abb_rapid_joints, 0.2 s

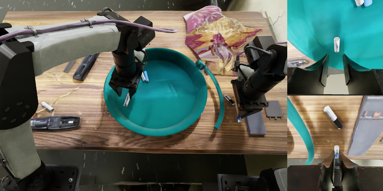R joints 5 94 54 -51 0 3, 223 -287 39, -2 1 -100, 4 -100 -1, 9. L joints -37 117 89 -62 0 -24, 272 86 59, 0 0 -100, -23 -97 0, 34. Camera 7 -1 599, 43 5 -90, 5 -100 -2
T_ROB_R: MoveAbsJ [5.4,93.8,53.6,-50.7,-0.4,2.9], vmax, fine, tool0;
T_ROB_R: g_MoveTo 9.5;
T_ROB_L: MoveAbsJ [-36.8,117.5,89.3,-62.2,0.1,-23.8], vmax, fine, tool0;
T_ROB_L: g_MoveTo 34.2;

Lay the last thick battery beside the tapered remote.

T_ROB_R: MoveAbsJ [5.4,93.9,53.9,-50.5,-0.1,3.0], vmax, fine, tool0;
T_ROB_R: g_MoveTo 0.0;
T_ROB_L: MoveAbsJ [-36.9,117.7,89.2,-62.1,0.1,-24.0], vmax, fine, tool0;
T_ROB_L: g_MoveTo 33.8;
